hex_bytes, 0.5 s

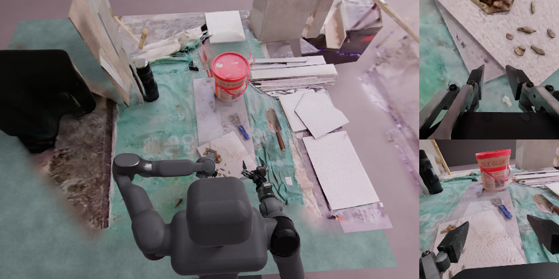R 204 1245 533, -19 28 94, 98 0 20, 88. L -16 1383 502, 7 97 24, 95 0 -30, 33. Camera 1442, -1 88 47, 100 2 0

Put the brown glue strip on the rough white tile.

80080080080080080000051861D73A7D57F88D29D8
